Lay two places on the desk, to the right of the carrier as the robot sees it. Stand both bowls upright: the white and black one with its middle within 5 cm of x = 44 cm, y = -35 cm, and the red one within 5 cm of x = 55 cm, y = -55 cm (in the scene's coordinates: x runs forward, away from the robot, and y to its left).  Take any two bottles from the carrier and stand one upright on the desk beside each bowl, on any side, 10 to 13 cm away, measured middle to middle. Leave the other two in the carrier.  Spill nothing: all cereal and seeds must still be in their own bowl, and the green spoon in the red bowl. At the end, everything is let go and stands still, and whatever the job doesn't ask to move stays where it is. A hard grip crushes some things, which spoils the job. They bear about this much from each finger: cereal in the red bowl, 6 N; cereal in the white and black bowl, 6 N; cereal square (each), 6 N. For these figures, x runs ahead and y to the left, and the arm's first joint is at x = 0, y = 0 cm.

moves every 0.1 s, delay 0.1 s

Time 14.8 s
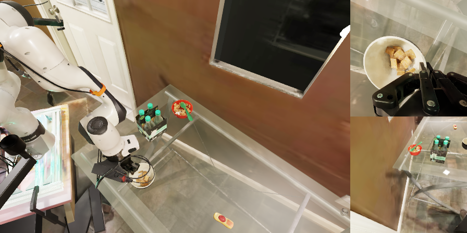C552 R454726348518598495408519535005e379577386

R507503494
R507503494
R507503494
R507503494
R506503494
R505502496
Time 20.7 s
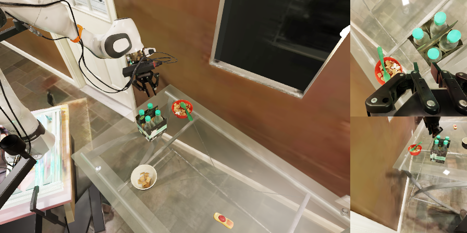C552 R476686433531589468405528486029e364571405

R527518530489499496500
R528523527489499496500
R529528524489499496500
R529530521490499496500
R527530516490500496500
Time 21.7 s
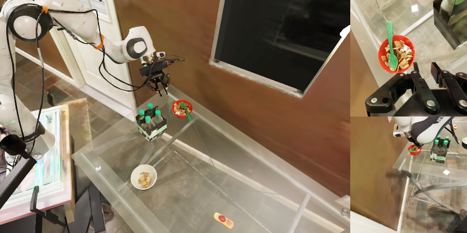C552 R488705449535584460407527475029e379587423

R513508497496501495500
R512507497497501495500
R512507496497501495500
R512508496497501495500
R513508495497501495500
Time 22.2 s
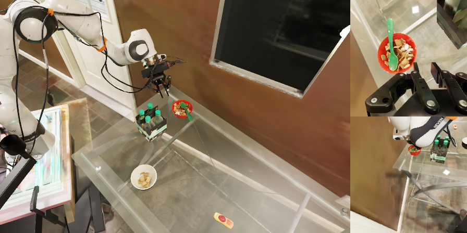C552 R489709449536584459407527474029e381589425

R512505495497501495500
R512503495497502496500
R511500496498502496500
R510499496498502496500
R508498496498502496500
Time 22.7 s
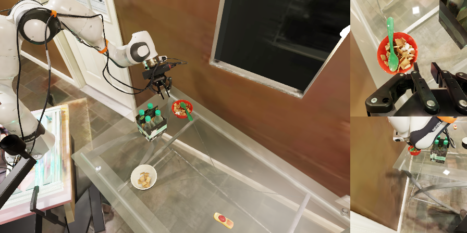C552 R491710449536583458407527474029e382591426

R507499496498502496500
R507499496498501496500
R507499496498501496500
R507499496498501496500
R507499495498501496500
R507499495498502496500
R506499496498502496500
R506499497498501497500
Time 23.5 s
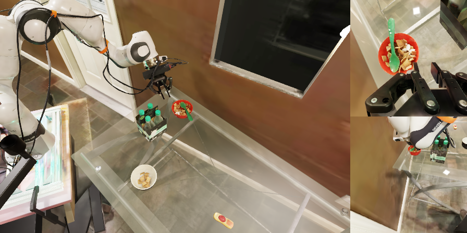C552 R491710449537583458408528474029e382591426

R505499497498501497500
R505499497498501497500
R505499497498501497500
R505499497498501497500
R505499497498501497500
R504499497498501497500
R503499499
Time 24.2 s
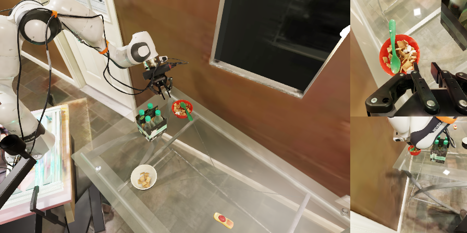C552 R492710448538582457408529474029e382591426

hold
hold
hold
hold
hold
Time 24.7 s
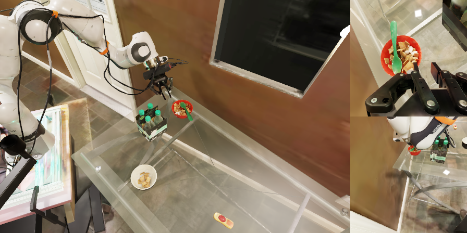C552 R493710448539581456408530474029e382592426

hold
hold
hold
hold
R503508494
R506516489500499501500
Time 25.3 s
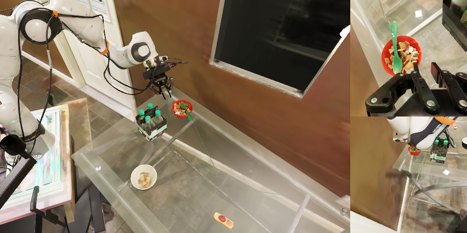C552 R493710448539581456408530474029e383592427

R511528484
R516536481
R517537482
R517532486
R515525491
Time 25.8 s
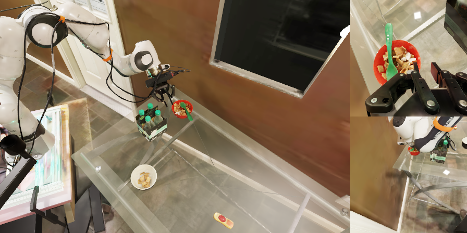C552 R496721441538581455408529473029e386597428

R513518495502498499500
R511515497502498499500
R508510499502499499472
R506506500503499500472
R505503501503499500475
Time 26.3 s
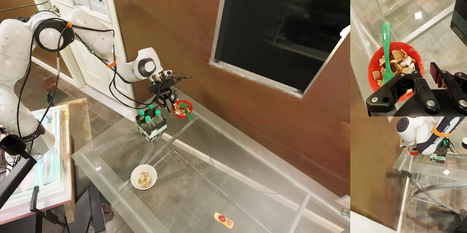C552 R498726439539580455408529473016e389601428

R504502501503499500484
R503502501502499500494
R502502502
R502502502
R502502502
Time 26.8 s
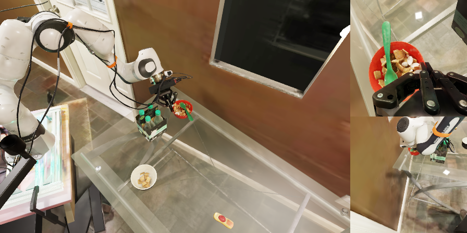C552 R499726439539580455408529473004e390601428

R502502502
R502502502
R502502502
R502502501
R501494501
R500487501
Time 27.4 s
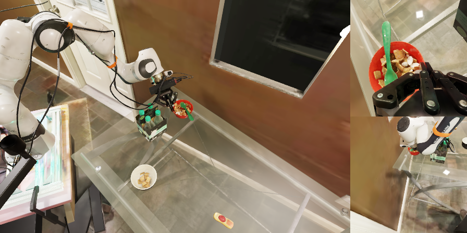C552 R500726439540581456409530473004e390600428

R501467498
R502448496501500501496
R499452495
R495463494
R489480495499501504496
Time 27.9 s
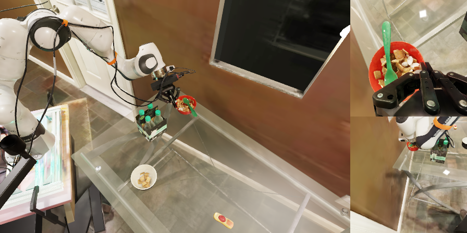C552 R504715439543580458410534473004e389597426

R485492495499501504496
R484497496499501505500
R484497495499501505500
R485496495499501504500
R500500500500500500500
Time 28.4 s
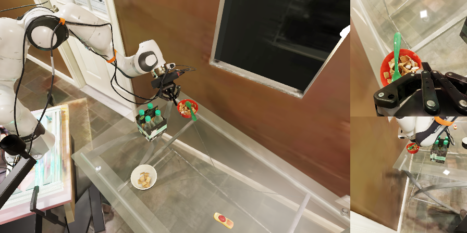C552 R504714439542580458410534473000e388596425

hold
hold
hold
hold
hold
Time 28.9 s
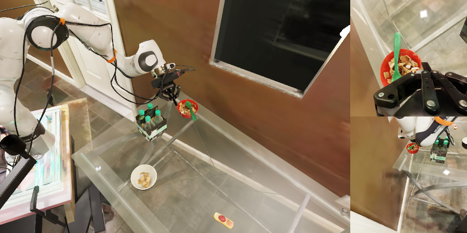C552 R504714439542580458410534473000e388596424

R502500499503496501528
R503501498507491502528
R504502495510486504525
R501502492512482507516
R497500491514481509507
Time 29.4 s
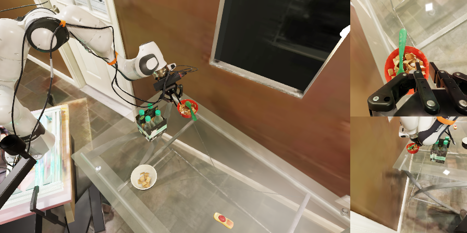C552 R508715439546583467412536468025e390596421

R493496493515480510500
R491494496515479510500
R489493498514479511500
R489494499513478511500
R490495500513478511500
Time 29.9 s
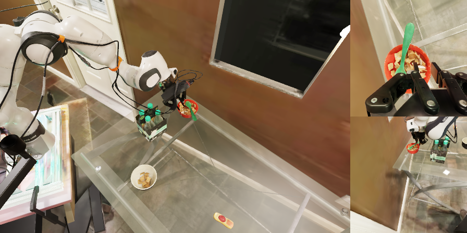C552 R511716436541591493418534453028e395594406

R491495500512478512500
R492497500512478512500
R492501501509479513500
R495503503508481512500
R496504507506486509500
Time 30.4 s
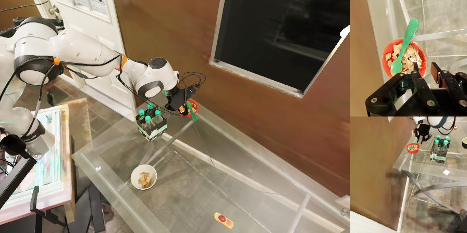C552 R511714433529595514427532439028e398595388

R496504510504491506500
R494504511503494505500
R492503512502496504500
R492501510501496504500
R492500508501497504500
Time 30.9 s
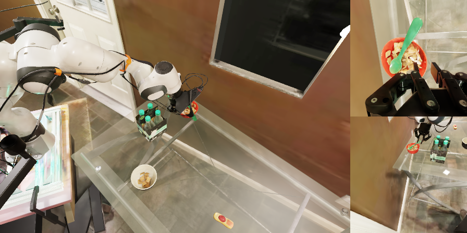C552 R512715433525595520431532435028e400597383

R492500507500497504500
R492501507500497504500
R492501507501497504500
R492501507501497504500
R492501507501497504500
R492501507500497504500
R491501507500497504500
R492501507500497504500
R492501507501497504500
R489510507501495504500
R486520508500493503500
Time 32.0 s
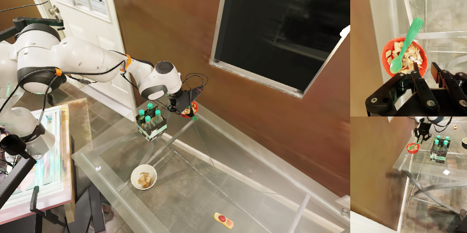C552 R512715433524595520431531435028e401598383

R487529509501493503500
R490534510501494503500
R495532511501496502500
R499529511500497501500
R502519510499497500472
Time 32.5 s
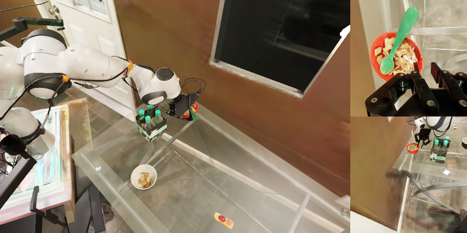C552 R509726435520595522432530434028e404602383

R502511508499497499472
R501504507499497499475
R500501505498497500485
R499501504498497500494
R498502504498497500500
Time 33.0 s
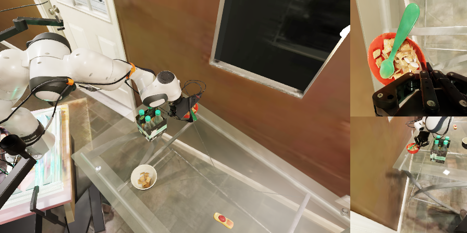C552 R510728436521595523432531434004e405605384

R497501504498497500500
R497501503498497500500
R497501503498497500497
R497501503498497500497
R497501503498497500497
R497501503498497500497
R500493501498497500497
R502485497
R502465493499500501497
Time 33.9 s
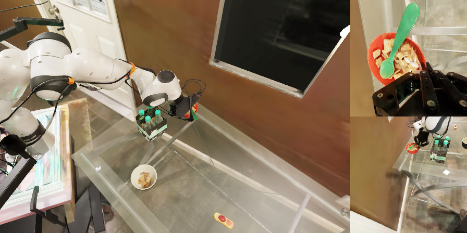C552 R510728437522595522434531432004e405604384

R501445489
R497451490
R493463494500501503497
R489480498501501504497
R487493500502500504497
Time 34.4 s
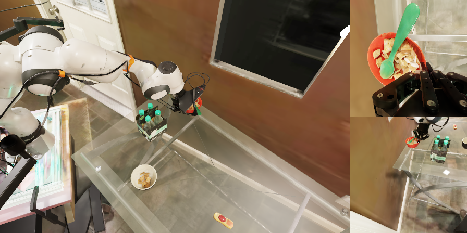C552 R514715434524595520434531432004e402600384

R487497501502500504497
R488497501502500504497
R488497501502500503497
R488496501502500503497
R488496501502500503497
R489496501502500503497
R489496501502500503497
R489496501502500503497
R489496501502500503497
R489496501502500503497
R490496500501500503497
R492495498
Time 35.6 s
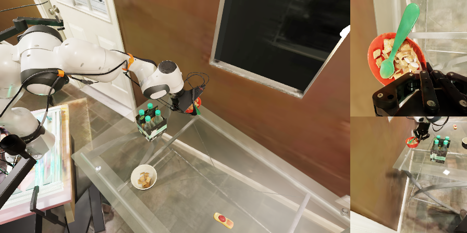C552 R512715435521595522433530432004e401599384

R494495498
R496496499
R496497499
R497498499
R497498499
R497498499
R497497499
R498497499
R498497499
R498497499
R498497499
R498497499
R498498499
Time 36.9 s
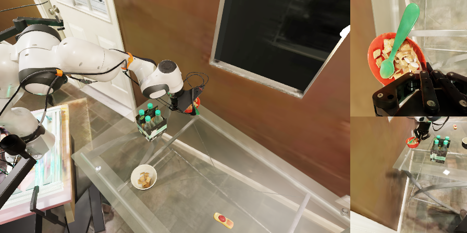C552 R511714434521595521433530432004e401598383

R498498499
hold
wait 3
R501500490500503500497
R503500479500506500497
R506502466500511500497
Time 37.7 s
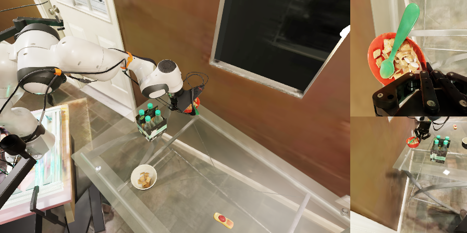C552 R511714433520596521432529433004e400597383

R508504456500515499497
R509506453500518499497
R510507453500520498497
R510507455500522498497
R509506456500523498497
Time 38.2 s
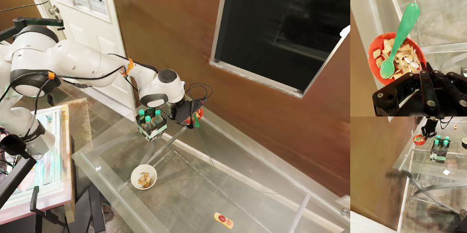C552 R513716415522596517420528447004e399597379

R509506456500524498497
R508505455500524497497
R508505455500525497497
R506505455499526497497
R505505456499526497497
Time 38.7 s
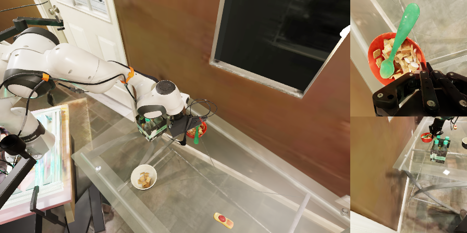C552 R514718397526596510408528471004e399596377

R504505457499526497497
R503504458499526497497
R501503457499526497497
R499502457499526497497
R497501457499527497497
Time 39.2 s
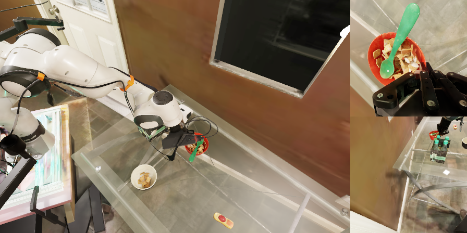C552 R514720378528596501404528500004e398595377

R496500458499527497497
R495499458499526497497
R495497459499526497497
R495496459499526497497
R495495459499525497497
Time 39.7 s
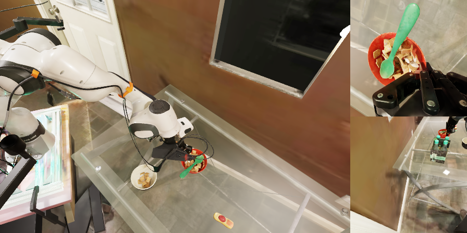C552 R510720360526596491409528531004e397594377

R495495459499525497497
R495494458499525498497
R496494458499524498497
R496493459499524499497
R497493459499523500497
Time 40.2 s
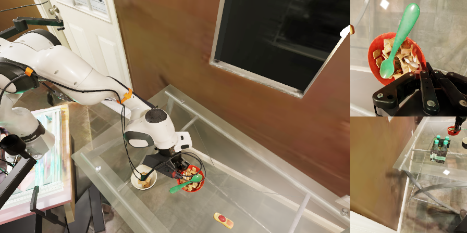C552 R506718342524596484423529557004e396593377

R499493458499522500497
R502495457498521500497
R503498455498521500497
R505502456498520499497
R509505470498514499497
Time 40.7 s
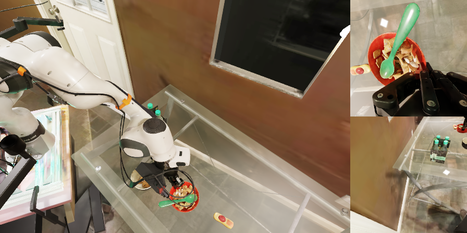C552 R502715325518596479440528575004e396594375

R511516476498511499497
R512523482498509500497
R513527483498509500497
R513526483498508500497
R514523484498507500497
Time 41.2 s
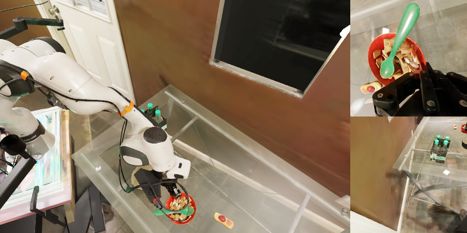C552 R501719319516596477448528581004e398596374

R514517487498505499497
R514515491498503499497
R514514494497502499497
R514515496497501499497
R514516496497501499497
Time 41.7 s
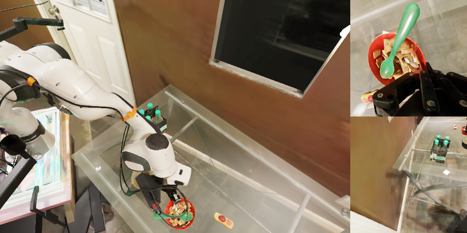C552 R501724316514596477452527583004e401600372

R514517497497501499497
R515515496497501498497
R515512496497501498497
R516509496497501498497
R516507496497500498497
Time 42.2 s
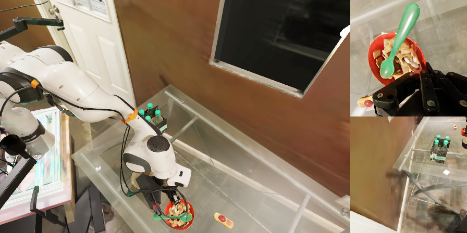C552 R500726316513596477452527583004e402602372

R515507497497500498497
R515507497497500498497
R514507497497500498497
R514507497497500498497
R514507497497500498497
R514507497497500498497
R514507497497500498497
R513507497497500498497
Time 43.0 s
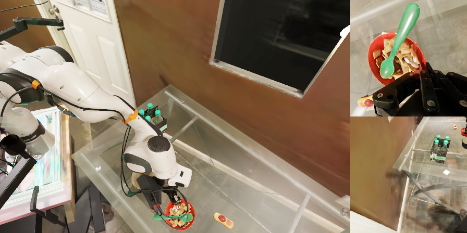C552 R501727316514596476452527583004e402602372

R510505497
R506503498
R502502498
R500502498
R500502498
